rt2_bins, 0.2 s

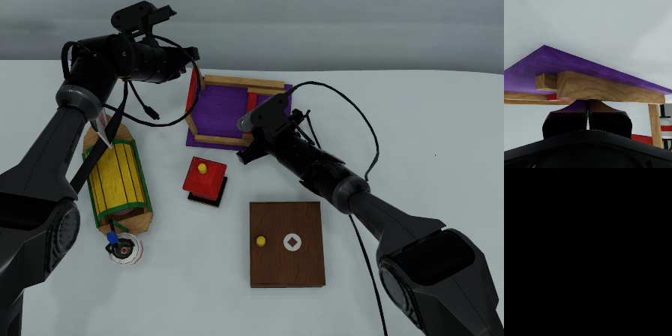R 553 43 24, 63 58 -52, -68 73 0, 0. L 620 178 101, 50 -30 -82, -10 91 -39, 0. Camera 163 18 791, 36 2 -93, 6 -100 0

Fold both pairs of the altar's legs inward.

0 129 128 128 129 127 128 255 128 128 128 128 128 128 255
